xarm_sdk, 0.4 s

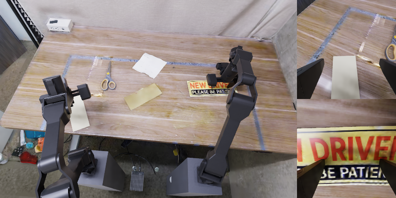R 453 -369 15, 2 1 -100, 10 -100 0, 84. L 280 366 144, 67 30 -68, 40 -92 0, 85. Camera -103 3 838, 48 1 -88, 7 -100 2
right.set_servo_cartesian([452.7, -368.9, 15.0, -179.7, -1.1, 5.7])
right.set_gripper_position(833)
left.set_servo_cartesian([280.1, 366.1, 143.6, -179.7, -47.3, 23.5])
left.set_gripper_position(844)

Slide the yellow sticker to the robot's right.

right.set_servo_cartesian([454.5, -377.5, 12.0, -179.5, -0.8, 3.5])
right.set_gripper_position(850)
left.set_servo_cartesian([280.1, 366.0, 143.5, -179.7, -47.3, 23.5])
left.set_gripper_position(843)
